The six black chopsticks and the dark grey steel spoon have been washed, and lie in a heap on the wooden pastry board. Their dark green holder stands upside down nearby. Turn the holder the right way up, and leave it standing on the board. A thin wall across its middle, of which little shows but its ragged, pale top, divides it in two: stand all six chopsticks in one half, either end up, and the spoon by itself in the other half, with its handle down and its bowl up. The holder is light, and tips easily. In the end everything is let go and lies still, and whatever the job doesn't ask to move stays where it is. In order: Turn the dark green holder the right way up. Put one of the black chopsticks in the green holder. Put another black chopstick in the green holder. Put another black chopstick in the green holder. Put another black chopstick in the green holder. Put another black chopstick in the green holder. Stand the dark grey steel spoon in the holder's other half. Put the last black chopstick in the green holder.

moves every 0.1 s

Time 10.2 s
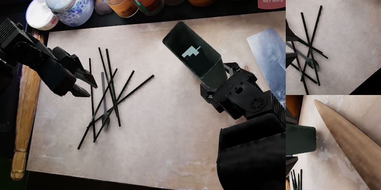C563 R473668306451563560423501436058e512613193 L399654304519596482433500426021e333587252

R500503498
R500502498 L501498501
R500502499
R500502499
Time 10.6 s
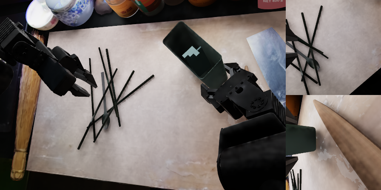C563 R473668306451564559423501436058e512613193 L399654304519596482432499426021e333586252

R499502499
R499501499
hold
hold
hold
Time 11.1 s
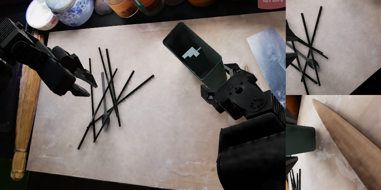C563 R473668306451564559423500436058e512613193 L399654304520596482432500426021e333586253

R500499499500500500525 L502504499501505501500
R501499499500500500525 L504508499501510501500
R501498499500500500522 L506513498501515501500
R502498499501500500507 L506516499502518501500
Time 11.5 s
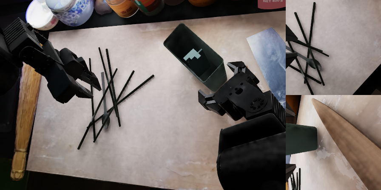C563 R473668305451564559423500436081e513613192 L400657304515597481421500439021e335587255

R507489494 L506519499502518501500
R512481488 L506521500502518501500
R516476484 L505524500501516501500
R517474481 L505526501501514500500
